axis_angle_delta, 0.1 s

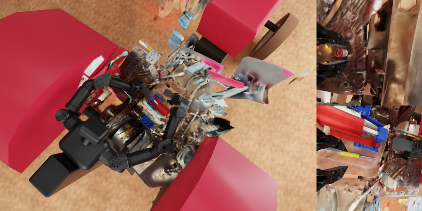R 602 -185 196, 3 37 -93, 98 17 9, 41. L 512 139 21, 0 21 -98, -100 -3 -1, 40. Camera 324 -289 1586, 12 10 -99, 66 -76 0

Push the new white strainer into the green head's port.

right position: 0.6 2.1 1.0; rotation: -0.25 -0.50 0.83 9.5; gripper: 4.2
left position: 0.2 -0.6 2.9; rotation: -0.49 -0.72 0.49 0.4; gripper: 4.3
